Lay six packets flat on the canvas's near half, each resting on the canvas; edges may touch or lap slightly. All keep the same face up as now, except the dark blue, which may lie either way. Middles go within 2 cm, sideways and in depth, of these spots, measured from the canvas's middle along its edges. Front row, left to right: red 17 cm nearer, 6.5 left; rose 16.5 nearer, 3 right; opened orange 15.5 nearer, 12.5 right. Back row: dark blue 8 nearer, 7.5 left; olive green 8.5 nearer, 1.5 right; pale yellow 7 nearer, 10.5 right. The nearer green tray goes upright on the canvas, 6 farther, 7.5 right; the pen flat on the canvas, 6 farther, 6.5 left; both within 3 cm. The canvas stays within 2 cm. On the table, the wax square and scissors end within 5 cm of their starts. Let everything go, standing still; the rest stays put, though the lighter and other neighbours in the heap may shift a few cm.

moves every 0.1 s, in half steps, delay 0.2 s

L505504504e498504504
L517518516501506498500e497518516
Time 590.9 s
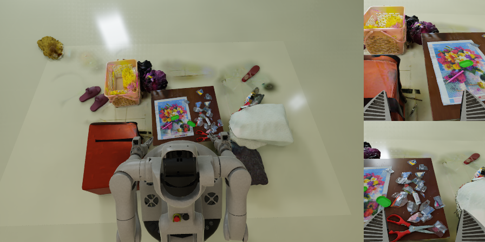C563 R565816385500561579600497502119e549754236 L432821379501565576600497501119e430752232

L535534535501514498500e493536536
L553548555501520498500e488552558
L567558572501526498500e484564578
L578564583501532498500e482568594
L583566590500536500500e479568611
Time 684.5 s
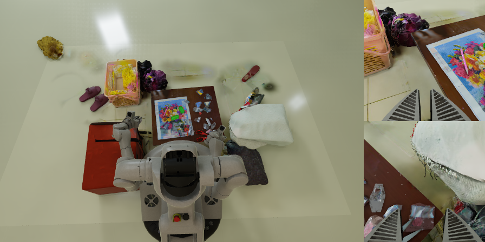C563 R580864402537582544578499437071e534775285 L417842432521572566596500470017e421776295

hold
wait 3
R506508507497502501495
R510516513495502502495
R508516517494502504494
R506516516496500505494
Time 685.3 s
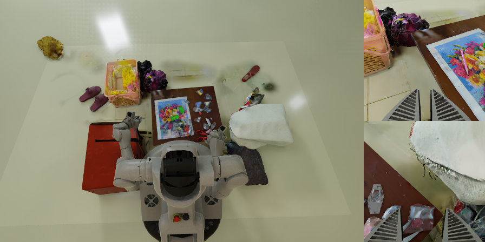C563 R581866402536583543577500436067e534775287 L417842432521572566596500470017e421776295

R507518514494500504494
R505518509495500502494
R503512508497500503500
R503510503
R500506504
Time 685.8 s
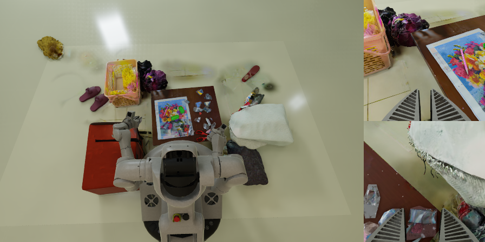C563 R582870404533586539576500435057e535776294 L417842432521572566596500470017e421776295

R501504503497498501495
R503500503498498499495
R503498503500498500494
R501500503500500500494
R499500502500500500494
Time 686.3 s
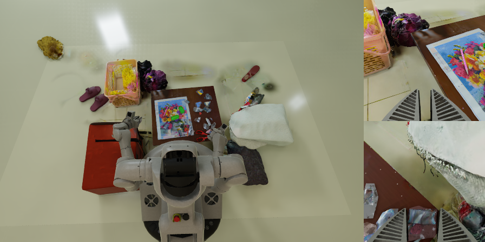C563 R582871405532587538576500436051e536776295 L417842432521572566596500470017e421776295

R500500500498500499494
R500500500498500499494
R502500501500500500495
R503500499500500500494
R500500500500500500507
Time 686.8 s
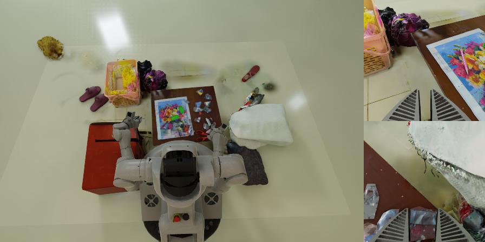C563 R582871405532587538577500436044e536776295 L417842432521572566596500470017e421776295

hold
R509500499
R518498499
R522498499499500497500
R522498500
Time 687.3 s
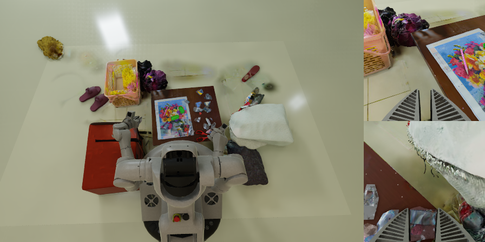C563 R584871405532587538576501435044e537776296 L417842432521572566596500470017e421776295

R523498503
R523498503
R516490503503498497500
R513484501504498495500
R507478499505498493500
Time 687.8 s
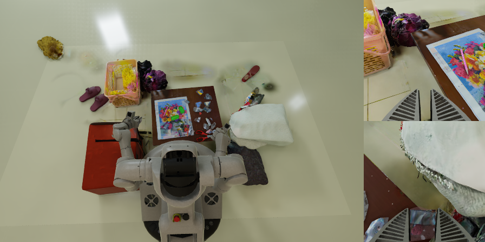C563 R588870405533586539576500435044e539777295 L417842432521572566596500470017e421776295

R503472499508498492500
R503472497508500492500
R502474494506500492500
R500474496506500492500
R501476494505500493500
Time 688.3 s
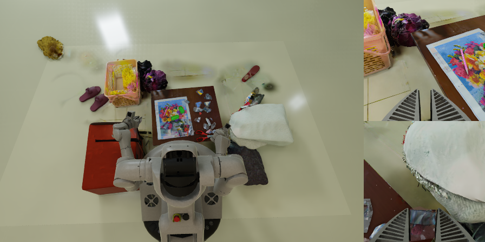C563 R589864406536582544577501436044e538777291 L417842432521572566596500470017e421776295

R503486493
R502496494
hold
hold
hold
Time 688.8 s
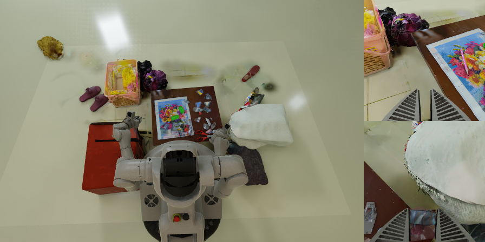C563 R589860405538580547576501436044e538776287 L417842432521572566596500470017e421776295

hold
hold
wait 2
R479504508500496500500e497500501
R418512528498486504500e492498509
R338520553498472510500e484498522
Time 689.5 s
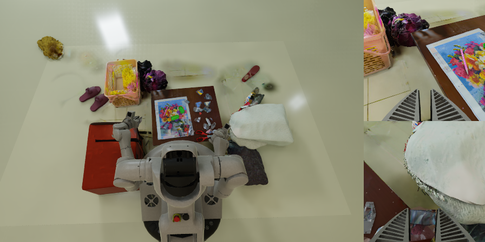C563 R588860405538580547577500436044e537776288 L417842432521572566596500470017e421776295

R271516568496458514500e480496533
R225510563495448513500e475494539
R203504545496440509500e474492541
R207498519496438505500e475492539
R236494492496438498500e478492536
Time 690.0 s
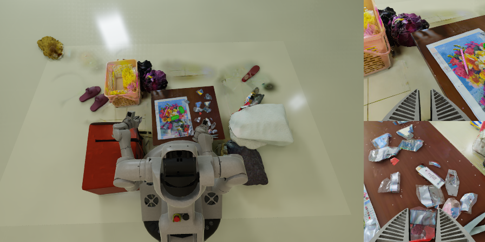C563 R528865417511584553595506470044e532775292 L417842432521572566596500470017e421776295

R276492474498444495500e481492533
R324496464501452492500e485494526
R377500467501462492500e490496519
R432500480501476494500e496496516
R477496499501490498500e498498510
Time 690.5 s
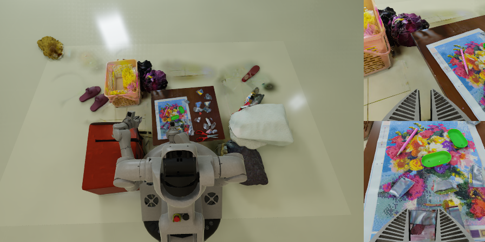C563 R475865408491585552599501516044e528773298 L417842432521572566596500470017e421776295

R496496505
R500498504
R501498503
hold
R501498503
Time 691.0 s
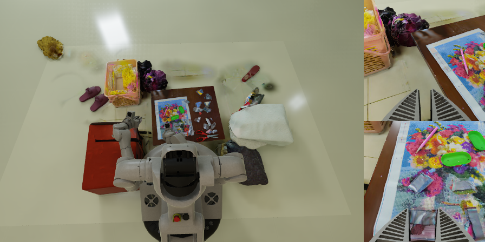C563 R472864408489585551598500520044e527773299 L417842432521572566596500470017e421776295

R501500503
hold
hold
hold
hold
R503500503
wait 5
R500510500496500498500
R500520500494500498500
R496516500494500499500
R496514500494500499500
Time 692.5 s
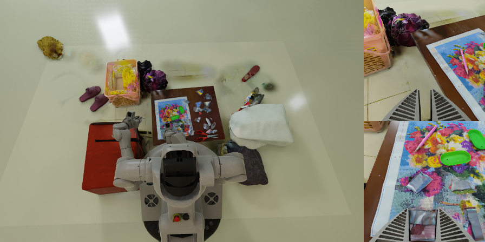C563 R473867408490586550598499520044e526772301 L417842432521572566596500470017e421776295

R494514499494500499500
R492510499
R492506499
R492502499498500504514
R494500499498502504513
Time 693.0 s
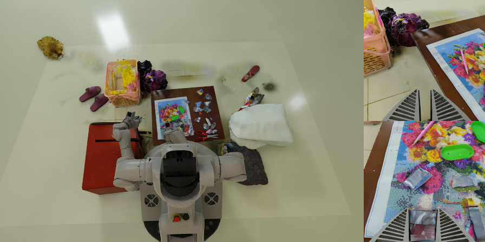C563 R473870408492588547598498520044e525771304 L417842432521572566596500470017e421776295

R496498500499502502508
R494498499
R496498500
R496498500
R496486498504500502500
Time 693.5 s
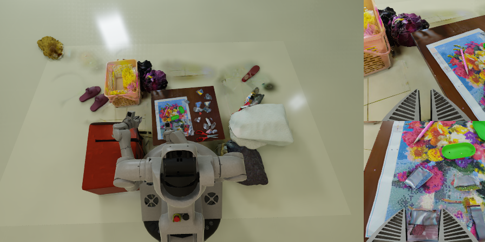C563 R472870408491588546598499520055e525772304 L417842432521572566596500470017e421776295

R498476495507500503500
R500474485508500501500
R502478479508500501500
R502478481508500501500
R502488486
R499498491
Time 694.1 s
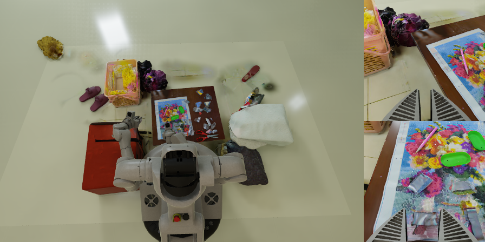C563 R472863407489585552598500520055e527773299 L417842432521572566596500470017e421776295

R500500496
R500500496
R498500495
R498502495
R498502495
R498502495
R498502495
R498502495
R500502496
hold
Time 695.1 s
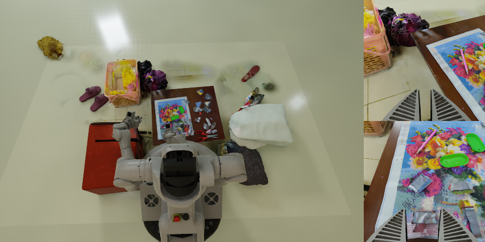C563 R472863407489584553598500520055e528773297 L417842432521572566596500470017e421776295

hold
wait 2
R510498502e507504499
R535490509e527510498
R568478514498498504500e551518498
R596464519500498504500e572522498
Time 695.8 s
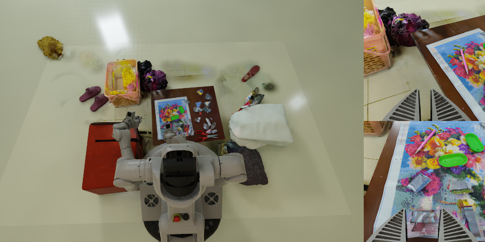C563 R474862407489584553598500520055e532774296 L417842432521572566596500470017e421776295

R603448518503494503500e587522496
R599436514506488501500e588518496
R584432507507486499500e584512497
R562440498507486499500e571506497
R540460498505490498500e546502498
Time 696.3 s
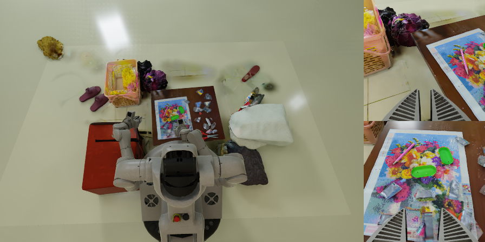C563 R495850411485582555597501525055e546778296 L417842432521572566596500470017e421776295

R516484494e520500500
R502496496
hold
hold
hold
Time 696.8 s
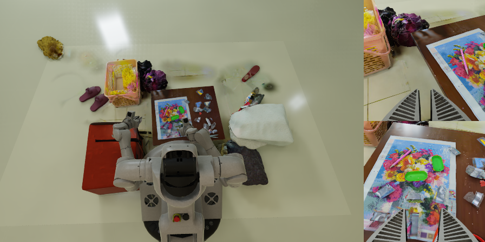C563 R502843411483581557595499530055e555779296 L417842432521572566596500470017e421776295

hold
hold
hold
hold
hold
hold
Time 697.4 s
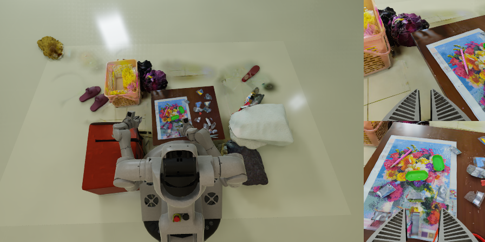C563 R502843411483581556595499530055e555779296 L417842432521572566596500470017e421776295

hold
hold
hold
hold
hold
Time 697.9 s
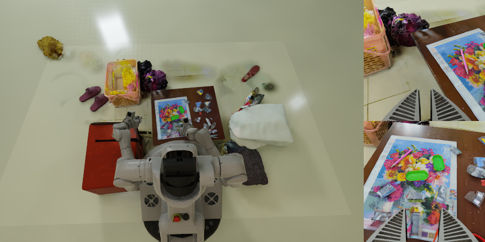C563 R502843411482581556595500530055e555779296 L417842432521572566596500470017e421776295

done
